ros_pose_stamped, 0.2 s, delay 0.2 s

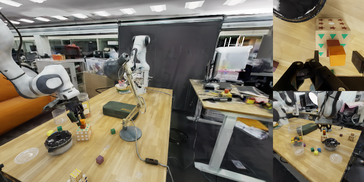R 539 85 117, 15 -22 -96, 81 59 -1, 62. Camera 200 -494 515, 82 47 -32, 50 -86 2
pose: {position: {x: 0.5391, y: 0.0851, z: 0.1168}, orientation: {x: 0.448, y: 0.884, z: -0.064, w: 0.117}}
gripper: {position: 0.0616}

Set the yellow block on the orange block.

pose: {position: {x: 0.5254, y: 0.1057, z: 0.1596}, orientation: {x: 0.447, y: 0.884, z: -0.064, w: 0.118}}
gripper: {position: 0.0627}
